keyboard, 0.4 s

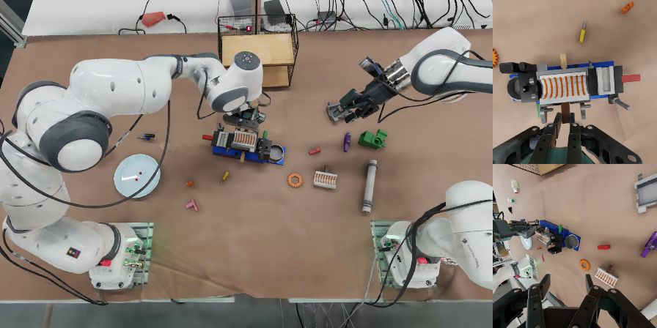R 301 798 441, -60 77 -21, 79 61 2, 60. L -14 924 487, 0 100 -2, -96 0 26, 14. Camera 1055, -2 94 33, 100 2 0

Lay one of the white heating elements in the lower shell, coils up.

R> x1 L> a1 f4 w1 k3 j1 x14
